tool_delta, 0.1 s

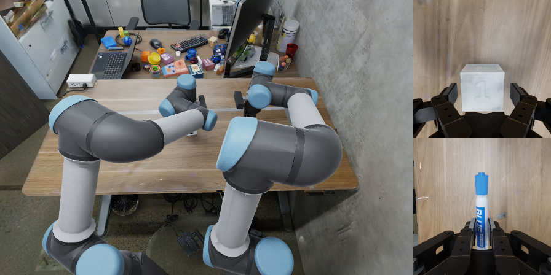R 187 841 642, -12 97 -20, -5 20 98, 16. L -69 937 724, 0 100 0, 18 0 -98, 72. Camera 985, 1 82 57, 100 -2 0

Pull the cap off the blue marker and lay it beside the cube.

R500500500500500500484 L500500441500500500501
